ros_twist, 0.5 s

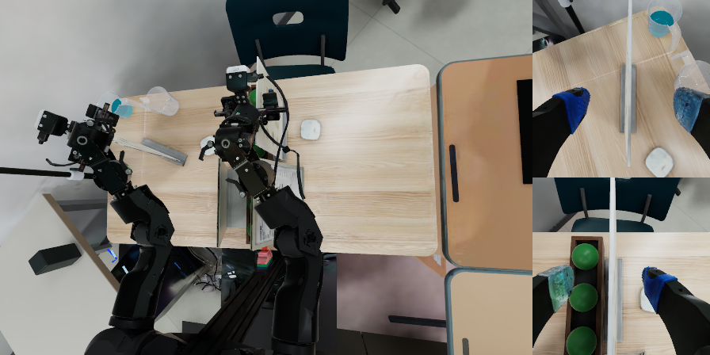R 531 -53 285, 73 -5 -68, -2 -100 5, 55. L 438 359 337, 24 68 -70, 93 -36 -4, 67. Camera 298 -203 850, 5 22 -97, 0 -97 -22

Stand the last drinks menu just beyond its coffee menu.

right_twist: {linear: {x: 0.000, y: 0.002, z: 0.000}, angular: {x: 0.00, y: -0.01, z: 0.00}}
right_gripper: {position: 0.056}
left_twist: {linear: {x: -0.001, y: 0.008, z: -0.054}, angular: {x: 0.00, y: 0.00, z: 0.00}}
left_gripper: {position: 0.056}
